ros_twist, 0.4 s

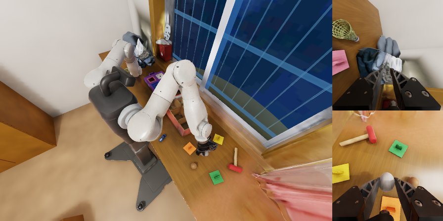R 242 -449 88, 3 -41 -91, -100 -5 0, 35. L 503 620 167, 55 82 -17, 16 10 98, 18. Camera -110 -435 913, 41 40 -82, 70 -71 0

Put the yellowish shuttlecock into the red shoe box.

right_twist: {linear: {x: 0.000, y: 0.000, z: 0.000}, angular: {x: 0.00, y: 0.00, z: 0.00}}
right_gripper: {position: 0.000}
left_twist: {linear: {x: -0.015, y: 0.113, z: -0.052}, angular: {x: 0.70, y: 1.05, z: -1.01}}
left_gripper: {position: 0.020}
